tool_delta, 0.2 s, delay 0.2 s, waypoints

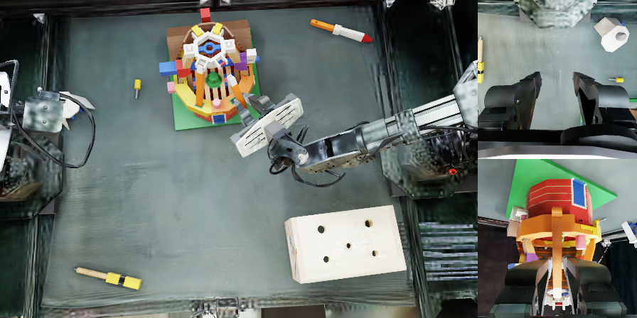R 9 749 298, -51 52 68, -80 0 -60, 11. L -362 628 178, 0 100 1, -6 -1 100, 37. Camera 901, 0 97 23, 100 0 0

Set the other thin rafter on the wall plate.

R483503510500498501489 L500500500500500499501
